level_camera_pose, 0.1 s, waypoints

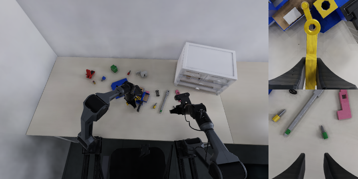R 273 829 293, -7 93 36, 98 -1 20, 24. L -40 946 387, 0 100 -1, 48 0 -88, 12. Camera 992, -1 89 46, 100 1 0
R568707323493593536598499520024 L490737347500600499548500412012

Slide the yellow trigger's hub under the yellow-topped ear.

R568707323493593537598499520024 L490738347500600500548500412000
